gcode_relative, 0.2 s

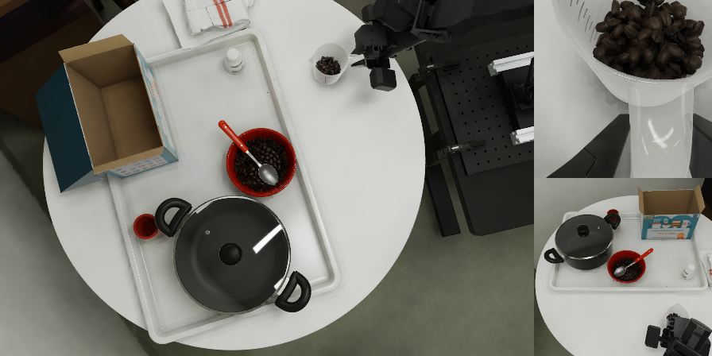R 370 -167 73, 58 -8 -81, -14 -99 0, 17. Camera 663 213 1138, -3 -15 -99, -97 23 -1

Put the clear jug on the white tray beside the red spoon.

G91 G1 X10.4 Y1.8 Z23.1 A0.1 B0.0 C0.8 S0.0
